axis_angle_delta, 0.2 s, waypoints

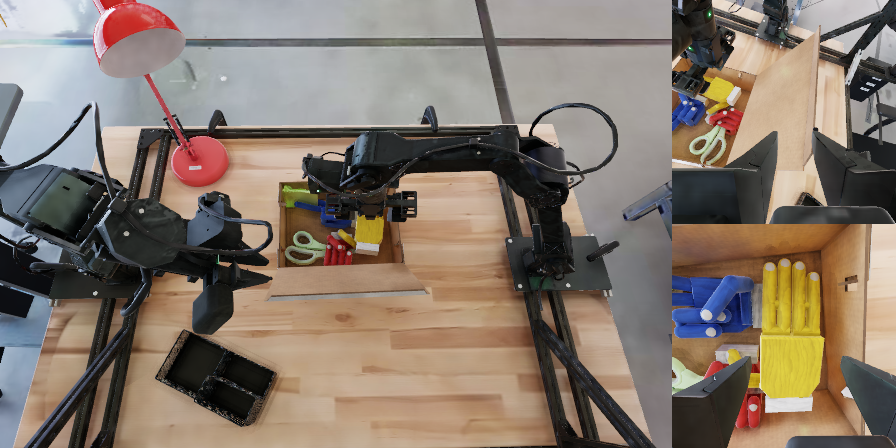R 83 -81 103, 8 -10 -99, -9 -99 9, 68. L -94 104 319, -2 -76 -65, -96 -17 23, 23. Camera -253 8 834, 40 -2 -92, -2 -100 1

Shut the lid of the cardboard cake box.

right position: 0.0 0.0 1.0; rotation: -0.02 -0.03 -1.00 0.2; gripper: 6.8
left position: -0.5 0.0 -0.1; rotation: 0.64 -0.54 -0.54 2.6; gripper: 2.8
